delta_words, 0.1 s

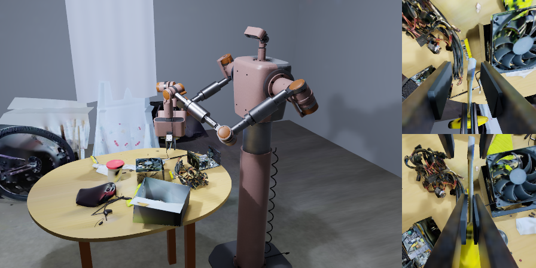R -152 679 1749, -2 90 -44, -100 0 4, 5. L -150 682 1678, 1 98 21, -100 0 3, 30. Camera 872, 0 34 94, 100 0 0

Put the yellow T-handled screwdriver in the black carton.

R right 0 tipaway 0 close 5 L right 1 down 11 away 4 tipaway 0 open 1
